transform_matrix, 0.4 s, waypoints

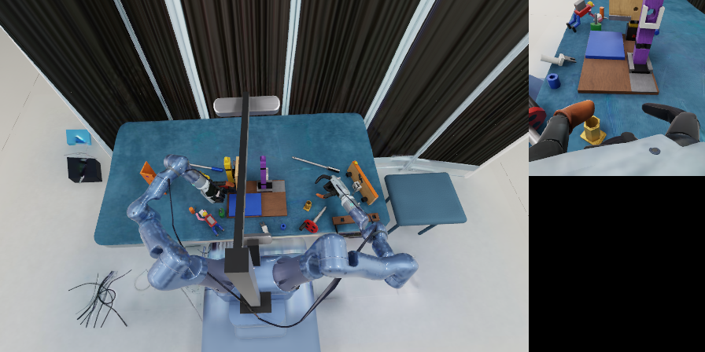R 376 -285 134, 7 92 -39, 100 -4 7, 49, tips 1 96 120, -9 137 137, -13 79 74, -29 85 66, -47 88 59. L 388 92 162, 21 -98 -5, 1 5 -100, 36, tips -1 99 116, 14 133 135, 23 76 91, 36 82 76, 55 87 71. Camera -157 -29 1265, 47 -2 -88, -5 -100 -1
right matrix: -0.051 0.996 0.070 0.376 0.394 -0.045 0.918 -0.285 0.918 0.074 -0.390 0.134; gripper: 0.049; thumb: 0.001 0.096 0.120; index: -0.009 0.137 0.137; middle: -0.013 0.079 0.074; ring: -0.029 0.085 0.066; little: -0.047 0.088 0.059
left matrix: -0.979 0.014 0.205 0.388 -0.204 0.050 -0.978 0.092 -0.024 -0.999 -0.046 0.162; gripper: 0.036; thumb: -0.001 0.099 0.116; index: 0.014 0.133 0.135; middle: 0.023 0.076 0.091; ring: 0.036 0.082 0.076; little: 0.055 0.087 0.071

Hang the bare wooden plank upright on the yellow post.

right matrix: -0.050 0.996 0.071 0.376 0.394 -0.045 0.918 -0.285 0.918 0.074 -0.391 0.134; gripper: 0.056; index: -0.009 0.136 0.137
left matrix: -0.971 0.003 0.238 0.399 -0.238 0.007 -0.971 0.093 -0.005 -1.000 -0.006 0.157; gripper: 0.000; thumb: -0.001 0.099 0.117
